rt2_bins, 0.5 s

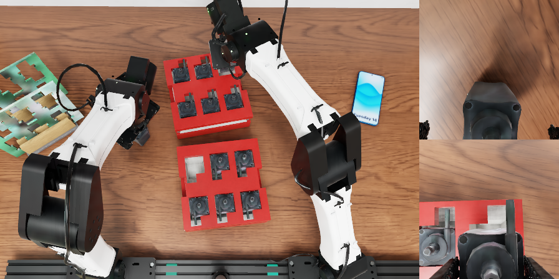R 511 -18 152, 49 6 -87, 17 -98 3, 41. L 345 219 85, 15 20 -97, 83 -55 1, 75. Camera 31 31 903, 32 0 -95, -1 -100 0

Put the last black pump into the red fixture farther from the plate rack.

0 128 129 129 127 128 128 255 129 128 127 128 127 128 53
